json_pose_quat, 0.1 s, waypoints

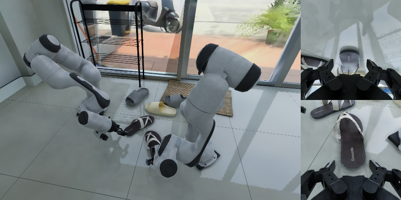R -214 -257 35, 53 37 -77, 57 -82 -1, 85. L -135 48 56, 63 -21 -75, 30 95 -1, 85. Camera -754 -495 894, 71 38 -59, 48 -88 0
{"right": {"position": [-0.214, -0.257, 0.035], "rotation": [0.106, -0.898, -0.278, -0.325], "gripper": 0.085}, "left": {"position": [-0.135, 0.048, 0.056], "rotation": [0.351, 0.142, 0.924, -0.059], "gripper": 0.085}}

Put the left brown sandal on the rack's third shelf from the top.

{"right": {"position": [-0.213, -0.259, 0.034], "rotation": [0.105, -0.899, -0.277, -0.323]}, "left": {"position": [-0.135, 0.045, 0.047], "rotation": [0.350, 0.142, 0.924, -0.060]}}
